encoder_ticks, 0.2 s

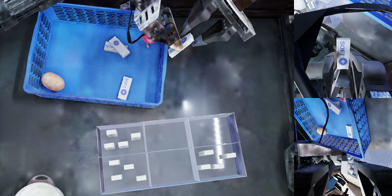R joints -61 10 12 54 70 27, 273 -118 186, -29 70 -65, -40 -71 -58, 31. L joints 42 42 -34 -55 69 39, 261 -93 175, -41 -70 -58, 81 0 -59, 19. Camera 1 0 729, 24 -4 -97, -1 -100 4
1359,2167,2181,2658,2846,2353,31,2521,2529,1660,1417,2835,2497,19

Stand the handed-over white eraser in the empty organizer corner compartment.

1359,2167,2182,2658,2846,2352,30,2522,2525,1664,1417,2831,2500,0
